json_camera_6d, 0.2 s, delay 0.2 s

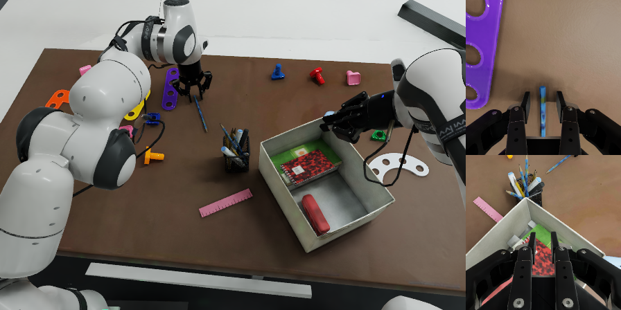R 221 -73 715, -62 11 78, 44 -78 46, 21. L -133 -205 1096, 5 60 80, 95 -27 14, 38. Camera 847, -2 -51 -86
{"right": {"position": [0.221, -0.073, 0.715], "rotation": [-0.652, -0.622, -0.434, 0.436, -0.776, 0.456], "gripper": 0.021}, "left": {"position": [-0.133, -0.205, 1.096], "rotation": [-0.302, -0.755, 0.582, 0.952, -0.270, 0.143], "gripper": 0.038}}

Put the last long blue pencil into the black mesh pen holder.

{"right": {"position": [0.220, -0.074, 0.715], "rotation": [-0.651, -0.622, -0.434, 0.437, -0.775, 0.456], "gripper": 0.021}, "left": {"position": [-0.133, -0.202, 1.099], "rotation": [-0.301, -0.752, 0.586, 0.952, -0.273, 0.139], "gripper": 0.000}}
